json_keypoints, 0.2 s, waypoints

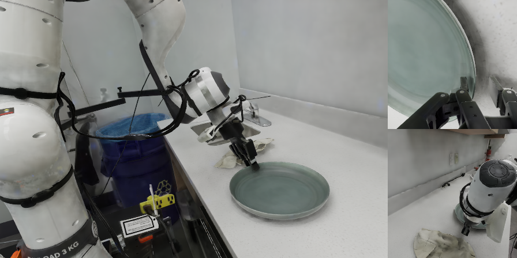R 509 150 28, 25 -38 -89, 0 92 -40, 32. Camera 187 -449 404, 23 92 -31, 94 -30 -16
{"arm": {"points": [478.6, 196.2, 135.0, 508.8, 126.1, 38.8, 508.6, 174.0, 18.0]}}

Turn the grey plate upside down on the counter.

{"arm": {"points": [479.1, 194.9, 134.9, 509.8, 127.2, 37.1, 510.0, 175.6, 17.6]}}
